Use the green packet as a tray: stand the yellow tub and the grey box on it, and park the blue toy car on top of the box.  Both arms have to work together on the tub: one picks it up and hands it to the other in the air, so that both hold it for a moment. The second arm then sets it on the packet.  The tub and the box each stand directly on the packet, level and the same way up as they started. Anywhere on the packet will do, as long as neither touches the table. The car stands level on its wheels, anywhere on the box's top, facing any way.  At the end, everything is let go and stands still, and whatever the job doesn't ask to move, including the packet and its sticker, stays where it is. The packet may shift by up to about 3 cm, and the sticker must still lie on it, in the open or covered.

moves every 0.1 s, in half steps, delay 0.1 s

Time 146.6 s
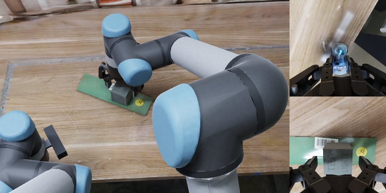C556 R485739416500600499592500461085 L432747346500600500552500415025

R581410520 L520422526500492500490
R622438530 L540402551500486500490
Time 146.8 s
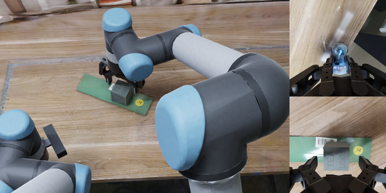C556 R487733417500600499592500461085 L432744347500600500552500415025

R658470536 L571410592500476500490
R681496540 L595424624500468500490
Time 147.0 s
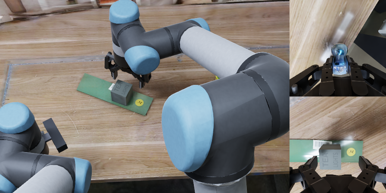C556 R493729418500600499592500461085 L434739349500600500554500416025

R693508541 L613442647500462500490
R697516541 L624454660500458500490
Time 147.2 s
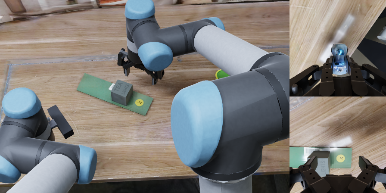C556 R503729421500600499592500461085 L439734356500600500559500419025

R699518542 L631462667500456500490
R701520542 L635468669500456500490
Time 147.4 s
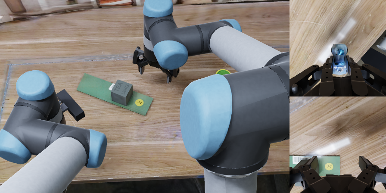C556 R515730424500600499592500461085 L446731366500600500566500425025

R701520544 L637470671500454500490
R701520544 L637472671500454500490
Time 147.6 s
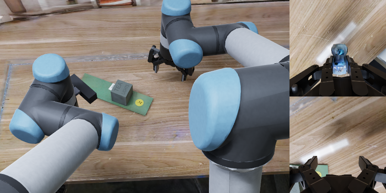C556 R527731426500600499592500461085 L454728376500600500573500431025

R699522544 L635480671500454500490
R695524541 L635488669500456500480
